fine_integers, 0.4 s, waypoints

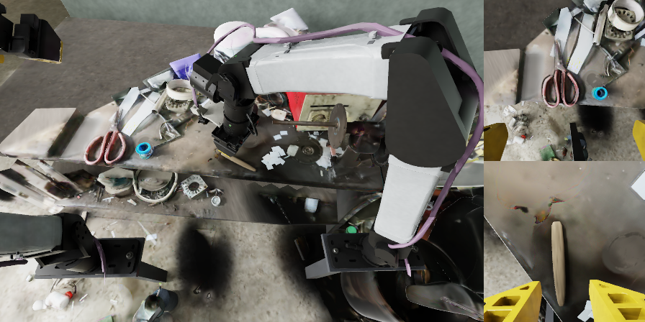R 255 -1 74, 13 8 -99, 83 -55 7, 36. L 272 346 307, 45 -3 -89, -3 -100 2, 94. Camera -86 -7 547, 52 -2 -85, -2 -100 1
25489,-146,7448,-27461,-14903,-2465,3568,27238,34596,30654,30322,-452,7237,9440

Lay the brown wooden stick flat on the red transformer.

25149,-266,835,-27484,-14801,-2632,3458,27224,34591,30657,30322,-451,7232,9440
